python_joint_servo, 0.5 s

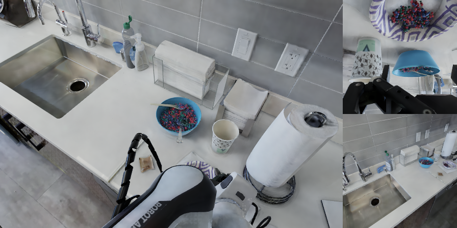R joints -100 60 62 -107 1 140 -96, 553 -365 123, 58 49 -65, -64 77 1, 88. Camera 290 -451 724, 51 36 -78, 58 -81 0
arm.servo_j([-1.747, 1.039, 1.076, -1.860, 0.016, 2.443, -1.669])
arm.gripper.move(0.088)

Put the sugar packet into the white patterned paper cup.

arm.servo_j([-1.793, 0.970, 1.092, -2.043, -0.005, 2.475, -1.727])
